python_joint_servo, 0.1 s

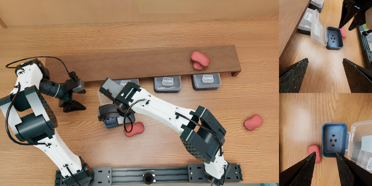R joints 55 118 93 -57 -10 -47, 228 108 83, -6 21 -98, 98 19 -2, 46. L joints 24 121 85 -85 39 109, 303 268 94, -12 -73 -67, -94 -14 32, 81. Camera 20 36 903, 35 -1 -94, -3 -100 -1
right.servo_j([0.952, 2.052, 1.621, -0.998, -0.180, -0.817])
right.gripper.move(0.046)
left.servo_j([0.412, 2.117, 1.490, -1.488, 0.676, 1.897])
left.gripper.move(0.081)

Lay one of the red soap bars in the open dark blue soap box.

right.servo_j([0.868, 1.834, 1.334, -0.907, -0.277, -0.967])
right.gripper.move(0.068)
left.gripper.move(0.080)
